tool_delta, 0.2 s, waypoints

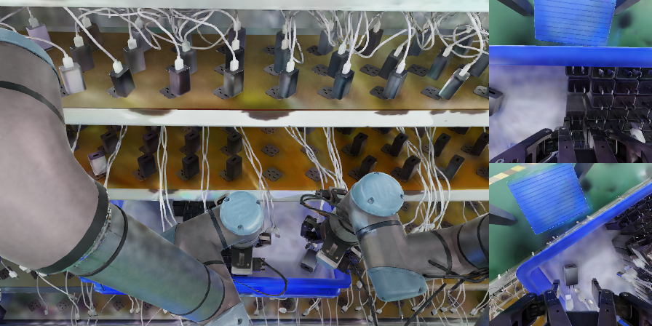R 181 750 475, -13 96 26, -82 -25 51, 53. L 2 804 524, 1 92 39, -100 0 2, 23. Camera 661, 1 70 71, 100 -1 0

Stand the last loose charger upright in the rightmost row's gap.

R501503523509490495501 L497500492500500500501
